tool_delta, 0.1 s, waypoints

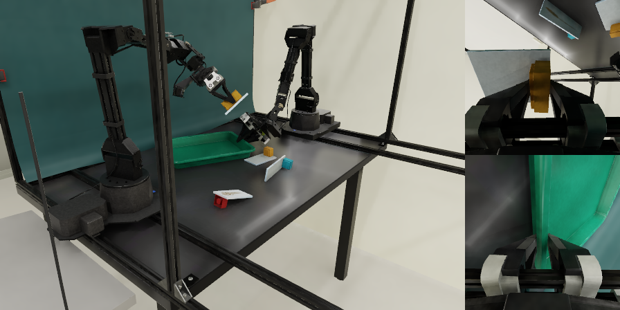R 35 462 1344, -73 66 -15, -62 -74 -27, 10. L -7 234 1078, 69 71 -17, -3 25 97, 22. Camera 493, 0 36 93, 100 0 0

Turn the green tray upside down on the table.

R495528482501500499490 L499500500500500500478
